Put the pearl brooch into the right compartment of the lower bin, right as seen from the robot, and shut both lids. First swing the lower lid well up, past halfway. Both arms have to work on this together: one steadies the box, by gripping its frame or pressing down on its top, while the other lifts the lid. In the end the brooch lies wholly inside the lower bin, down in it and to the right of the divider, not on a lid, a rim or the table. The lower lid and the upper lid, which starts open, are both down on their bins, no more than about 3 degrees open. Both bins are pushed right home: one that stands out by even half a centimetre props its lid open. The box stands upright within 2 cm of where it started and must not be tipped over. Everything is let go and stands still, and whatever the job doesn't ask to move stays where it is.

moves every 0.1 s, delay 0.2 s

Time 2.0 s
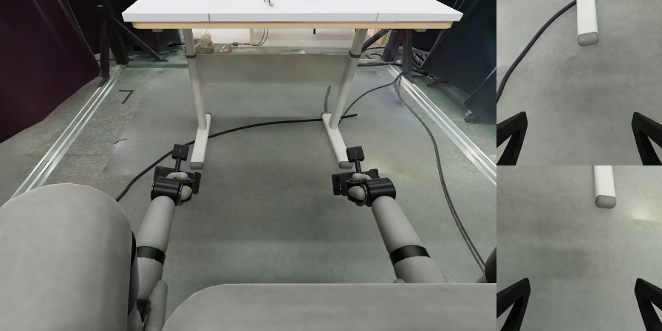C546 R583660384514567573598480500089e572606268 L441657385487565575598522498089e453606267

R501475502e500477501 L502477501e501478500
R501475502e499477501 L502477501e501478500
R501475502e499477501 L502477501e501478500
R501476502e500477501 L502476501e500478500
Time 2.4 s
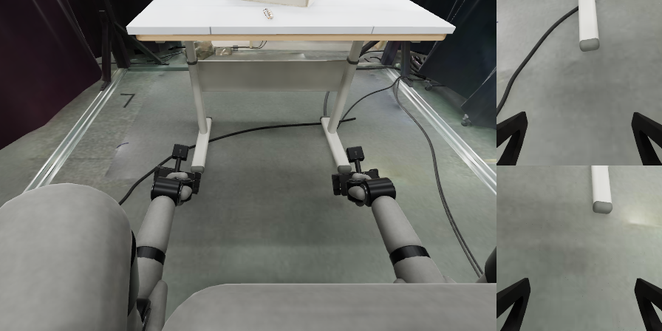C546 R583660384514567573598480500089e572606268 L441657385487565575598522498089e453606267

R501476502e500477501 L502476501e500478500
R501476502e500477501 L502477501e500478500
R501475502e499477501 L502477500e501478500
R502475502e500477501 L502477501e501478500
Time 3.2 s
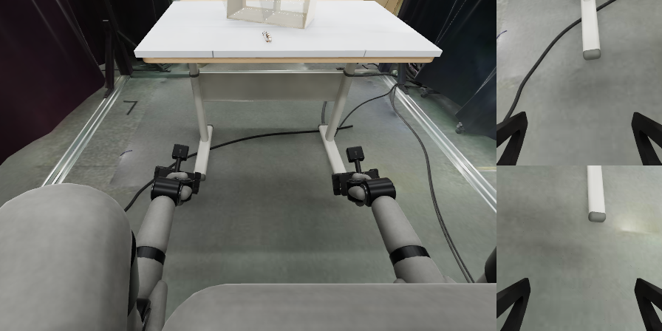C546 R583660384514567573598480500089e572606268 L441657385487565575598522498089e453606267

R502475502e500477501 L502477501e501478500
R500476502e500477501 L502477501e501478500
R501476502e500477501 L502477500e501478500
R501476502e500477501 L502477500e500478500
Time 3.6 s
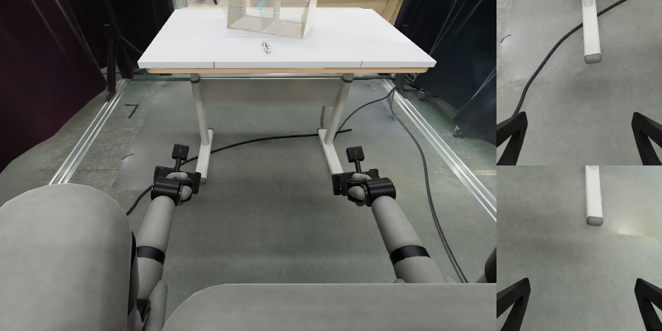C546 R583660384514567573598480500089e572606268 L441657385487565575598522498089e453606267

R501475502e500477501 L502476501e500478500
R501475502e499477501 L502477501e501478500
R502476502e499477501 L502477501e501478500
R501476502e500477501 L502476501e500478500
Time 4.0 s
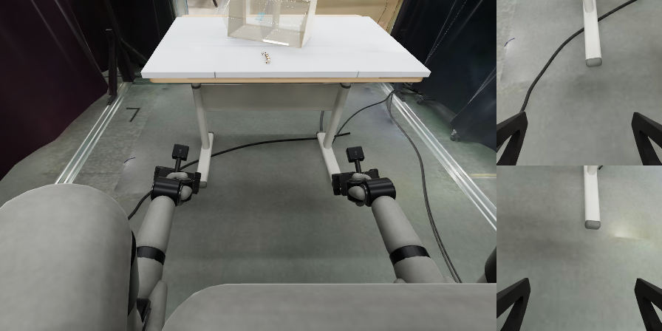C546 R583660384514567573598480500089e572606268 L441657385487565575598522498089e453606267

R500476502e500477501 L502476501e500478500
R502475502e500477501 L502477501e501478500
R502475502e500477501 L502477501e501478500
R501476502e500477501 L502476501e500478500
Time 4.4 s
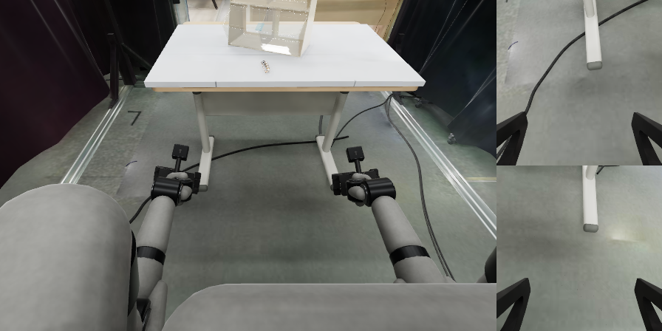C546 R583660384514567573598480500089e572606268 L441657385487565575598522498089e453606267

R501476502e499477501 L502476501e500477500
R501476502e499477501 L502476501e501477500
R501475502e500477501 L503476501e501478500
R501475502e500477501 L502476501e501478500
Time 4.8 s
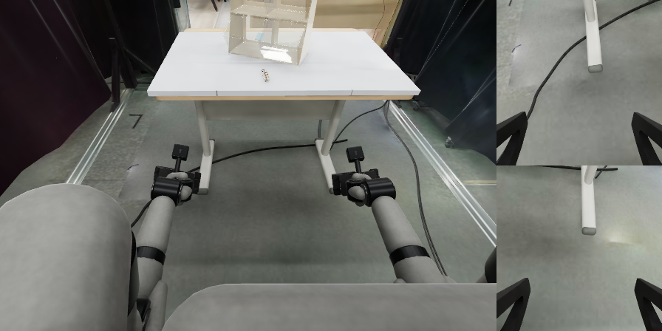C546 R583659384514567573598480500089e572606268 L441657385487565575598522498089e453606267

R501476502e500477501 L502477501e500478500
R501476502e500477501 L502477501e500478500
R502475502e500477501 L502477501e501478500
R502476502e499477501 L502477501e501478500
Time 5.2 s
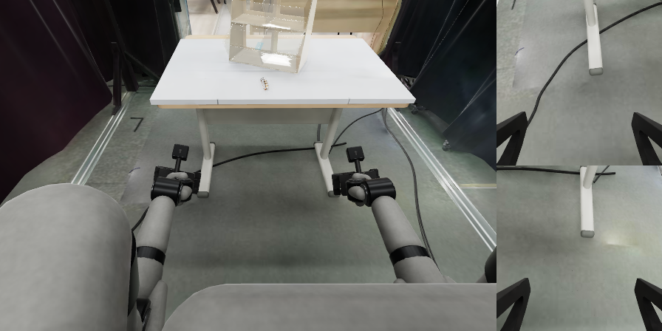C546 R583659384514567573598480500089e572606268 L441657385487565575598522498089e453606267

R501476502e499477501 L502476501e500478500
R501476502e500477501 L502476501e500478500
R501476502e500477501 L502477501e501478500
R501481502e500483501 L502483501e501484500
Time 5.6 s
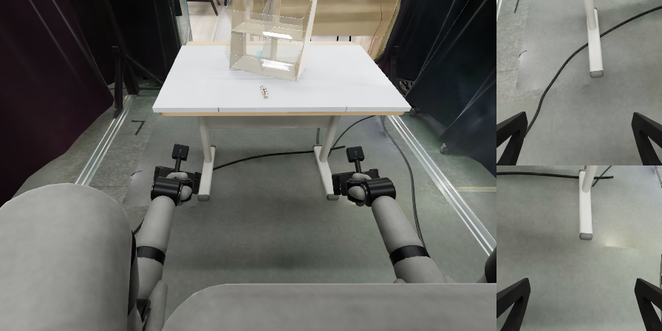C546 R583659384514567573598480500089e572606268 L441657385487565575598522498089e453606267

R501488502e500490501 L502489501e500491500
R502494502e499496501 L502495501e500496500
R502497501e499497501 L502497501e501498500
R501497501e500497501 L502498501e501498500
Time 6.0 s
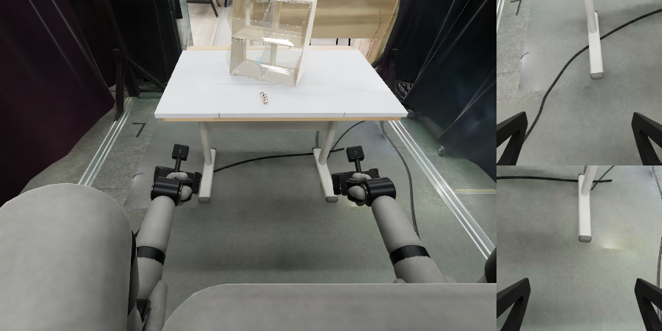C546 R583659385514567573598480500089e572606268 L441657385487565575598522498089e453606267

R501497501e500497501 L502498500e501498500
R502497502 L502498500
R501498501 L501498500
L501498501
L501498501
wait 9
R500492500e500492500 L500491500e500492500
R500484500e500485500 L500485500e500485500
R500478500e500479500 L500480500e500479500
R500477500e500478500 L500478500e500478500
R500478500e500477500 L500477500e500478499
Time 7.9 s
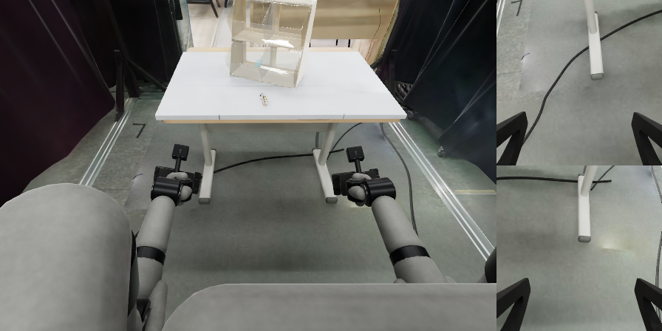C546 R583659385514567573598480500089e572606268 L441657385487565575598522498089e453606267

R500478500e500478500 L500477500e500478500
R500477500e500478500 L500478500e500478500
R500477500e500478500 L500478500e500478500
R499477500e500477500 L500477500e500478500
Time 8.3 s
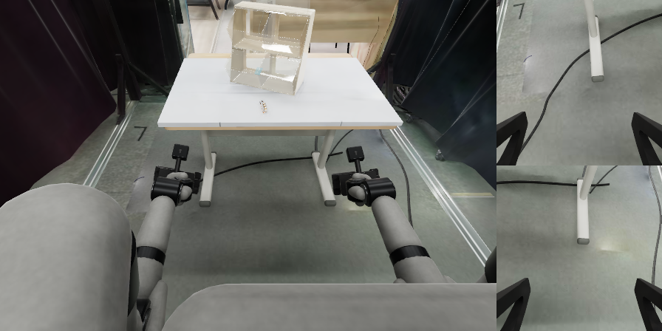C546 R583659385514567573598480500089e572606268 L441657385487565575598522498089e453606267

R499477500e500477500 L500477500e500477500
R500477500e500477500 L500477500e500477500
R500477500e500478500 L500478500e500478500
R500477501e500478500 L500478500e500478500
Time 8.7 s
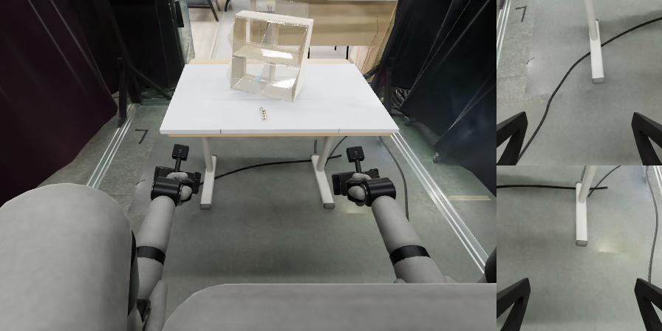C546 R583659385514567573598480500089e572606268 L441657385487565575598522498089e453606267

R500478500e500478500 L500478500e500478500
R500480501e500481500 L500481500e500481500
R500487501e500488500 L500488500e500488500
R501494500e500493500 L500494499e500493500
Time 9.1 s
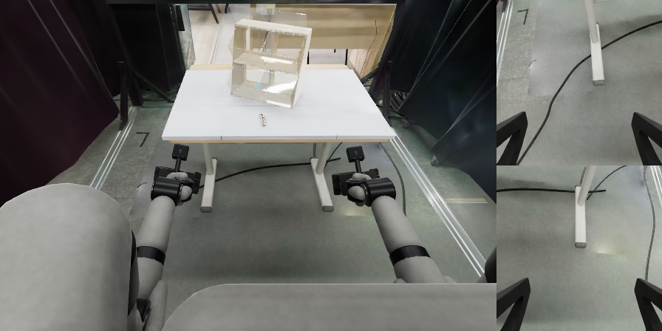C546 R583659385514567573598480500089e572607268 L442657385487565575598522498089e453607267

R501498499e500495500 L499499499e501495500
R501499499e499495500 L499498499e501495500
R501498499e499495500 Le501495500
hold
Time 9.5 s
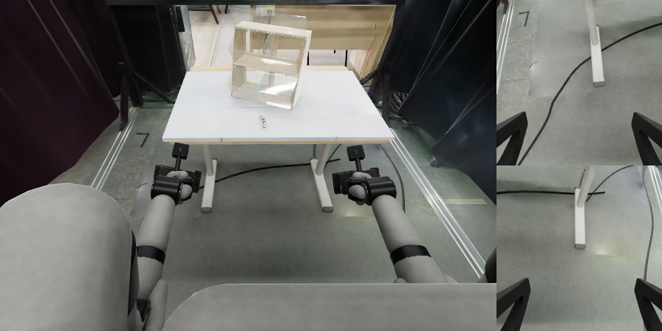C546 R583658385514567573598480499089e573606268 L442656385487565575598522498089e453606267

hold
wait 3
R491494497501497496492 L504485500499505500491
R482488493502494492492 L509471501498510499491
R476487491503493490500 L512462503499512498495
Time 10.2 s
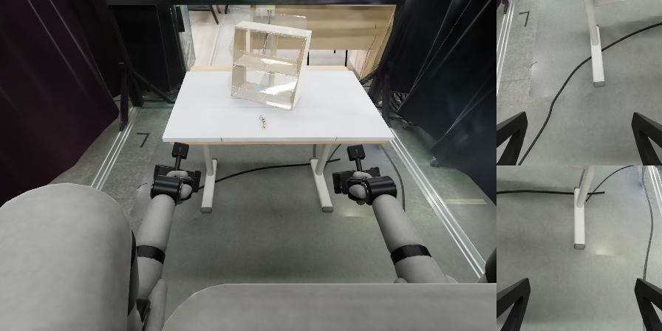C546 R583656385514566574598479500086e573606267 L442655384488566574597523496086e451605267

R479491487502493489492 L512460505499512498491
R482490488502493489492e496505484 L513461504499513499491
R481488489502493489500e494506485 L513461504499513499495
R476490489502493491492 L512461504499512498491
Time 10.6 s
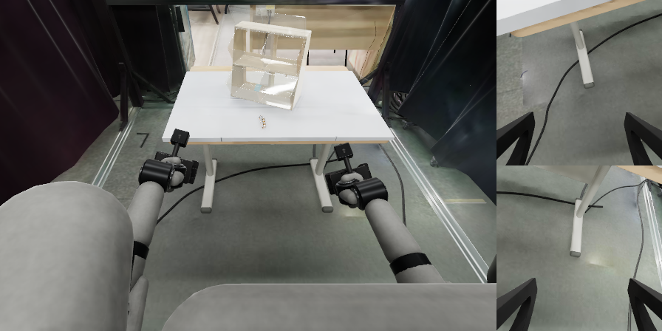C546 R574650382516560579592463509073e574607263 L446640385502567574596520479071e444602267

R472489490503492491492 L512461505499512498491
R480489490503493490500 L512461506499512499495
R483488490502494489492e499501490 L512461507498512499491
R480487490502494489492e496502490 L513460507498513499491
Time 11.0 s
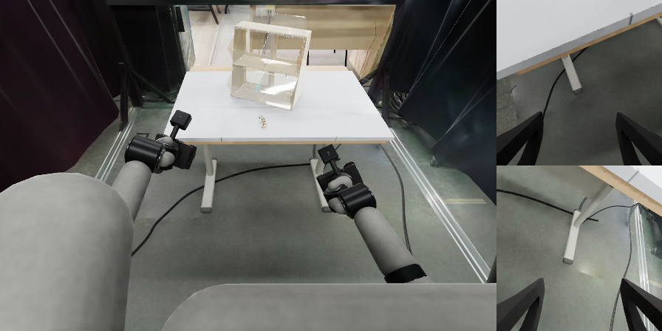C546 R564646378515554583586451517064e574609258 L451626387515569571592517464062e436595270

R476489490502493491500 L512459508499513499495
R474489490502492491492 L512460509499512499492
R480487490503493489492 L512462509499512498492
R481485492503493489500e501499494 L511462509499512498495
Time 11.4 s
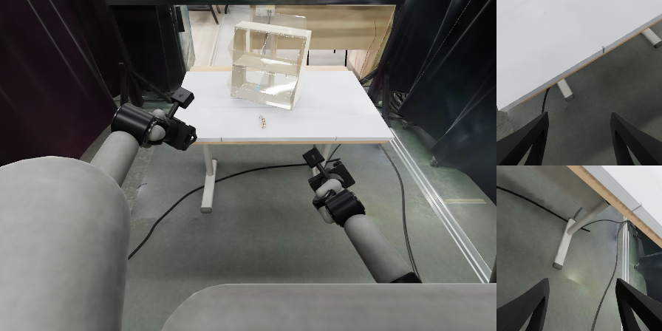C546 R555641375514550586576439523053e575609256 L456611390528570565584515448050e430585275

R489489496502496494500e495502494 L504477506499506499500
R487490496502496495492 L507475507499507499491
R480492492502494493492 L511471507498510498491
R475488490502492490500 L511461510499512499495
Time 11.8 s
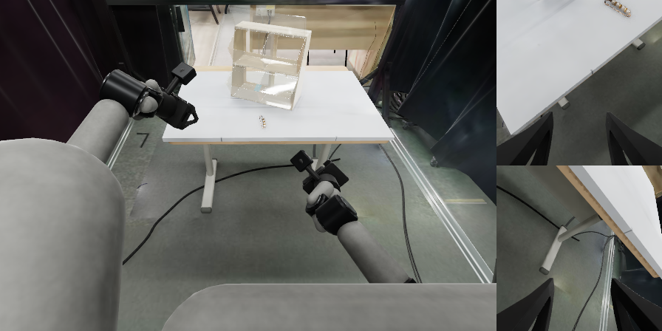C546 R550636373514544589566429525045e576608254 L460601392537571560577512438041e426576281

R481483493504493489492 L510455512501512499491
R481479496505493489492e503496503 L510457512500512499491
R480481495504493489500e501496503 L512462510499512498495
R477485492503493491492 L511461510499512498491
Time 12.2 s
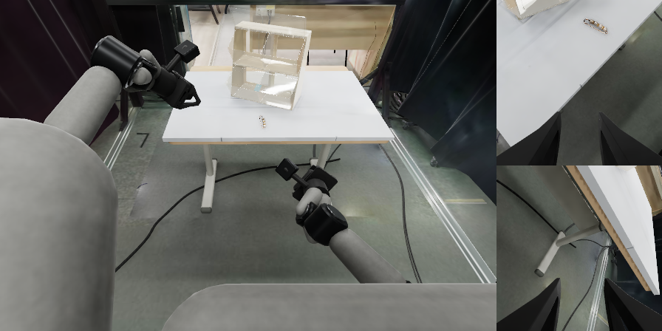C546 R541632368510539591552420529032e578607255 L464587395548572550566508425026e426565287

R477484493503493490492 L512458510500512498491
R480483494504493489500 L513458511500512499495
R480482495504493489492 L514459510500513499492
R480484494503493489492 L514459510500513499492
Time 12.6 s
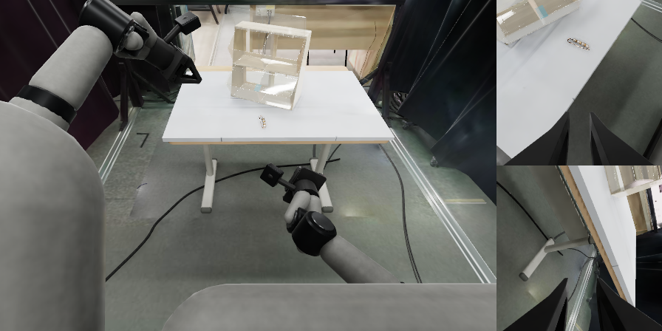C546 R531626365506534594538413530023e580605258 L468574398557572540553504416017e428553293

R479485494503493489500 L515459510500512499500
R480484495504493489493 L516459510500512499492
R481485495503493490493 L516462508499512498492
R484486496503494491500 L515466507499511499500
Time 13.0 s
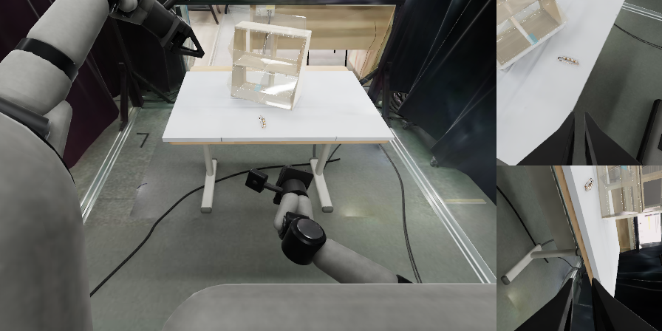C546 R522621361501530595522407529012e582601263 L471560402564571529539502408000e435541299

R488488498503495493500 L513473506500509499500
R489490498502496494492 L510482503501505499500
R489492497502496494492 L507492500e505484499
R489492498502496494500 L503499500e502486498
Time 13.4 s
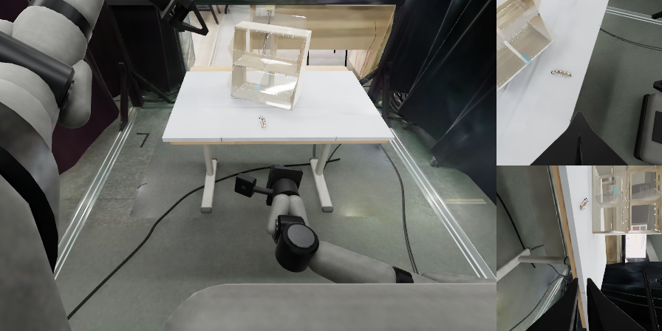C546 R517617359497527596511405528000e583597269 L475550404568570521529500404000e443532304

R491492499502497495500 L500497501
R493492499501498497500 L499492502
R492492499501498497500 L500494502
R491492499501498497500 L500498501
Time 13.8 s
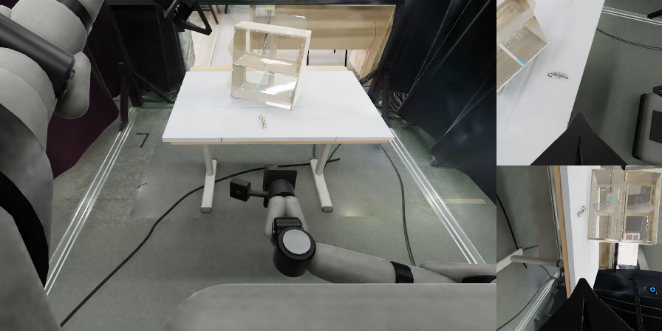C546 R514616358495526596504404527000e584595272 L476551403568571519528499404000e444529304

R491492500502498497500e497498503 L501498500e502489498
R492493500502498498500e497500500 Le502488498
R494497499 L499497500
R495499499 L498497501
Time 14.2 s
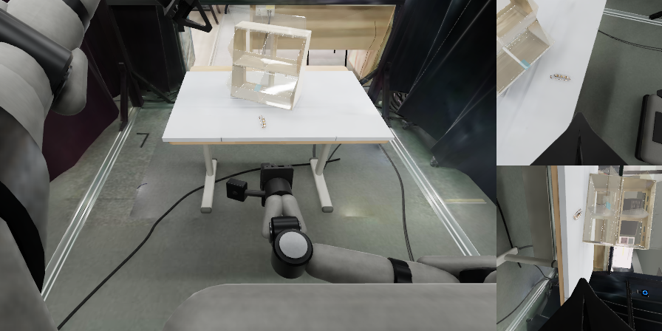C546 R512613358495524597499403524000e583593274 L477551403568571519528500404000e445528303

R495499499
R495499499
R495499499
R495499499
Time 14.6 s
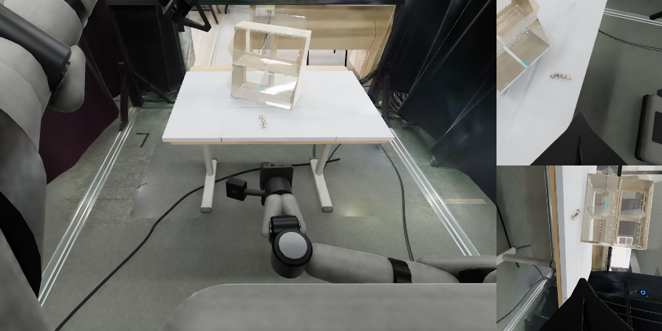C546 R512613358495524597499403524000e583593274 L476550404568570520528500404000e445527303

R496499499
R498499500
hold
hold
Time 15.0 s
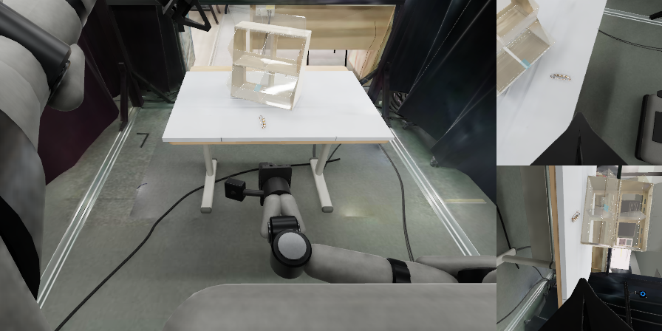C546 R511613357494524597499403524000e583593274 L476550404568570520528500404000e445526303

hold
B503504497
B506508494
B509512492
B511515492
B512516492
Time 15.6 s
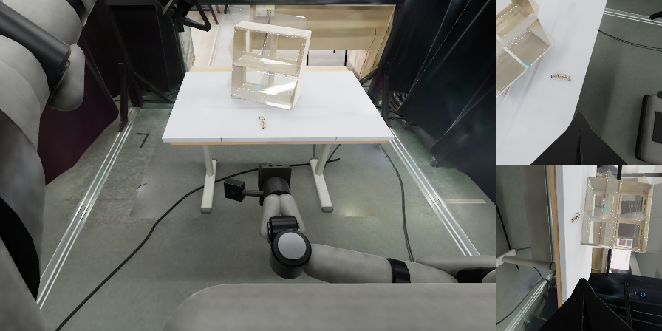C546 R511613357493525597498403524000e583593274 L476550404568570520528500404000e445526303

B512516492
B512516492
B511516491
B511516491
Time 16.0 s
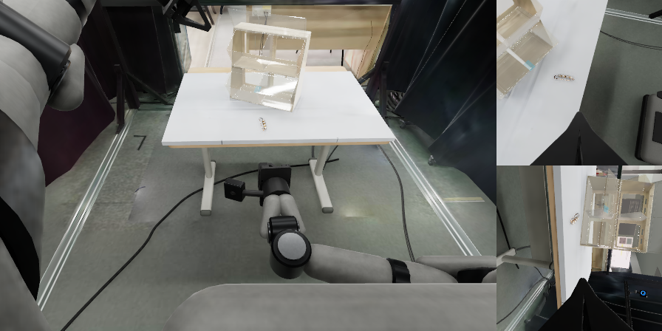C546 R511613357493525597499403524000e583593274 L476550404568570520528500404000e445526303

B511515491
B512515492
B512515492
B512516492
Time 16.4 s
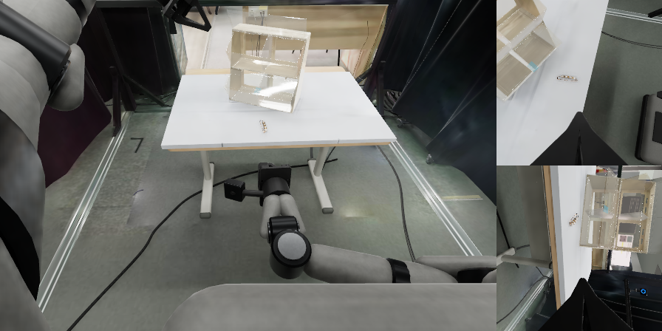C546 R511613357493525597499403525000e583593274 L476550404568570520528500404000e445526303

B512516491
B512516491
B512516491
B512516491
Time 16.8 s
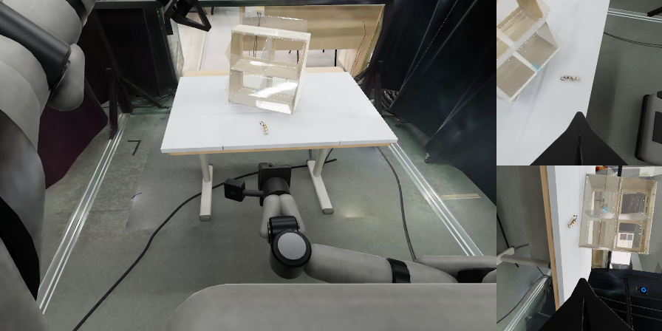C546 R511613357493525597499403525000e583593274 L476550404568570520528500404000e445526303

B511516492
B511516492
B511516492
B512516492
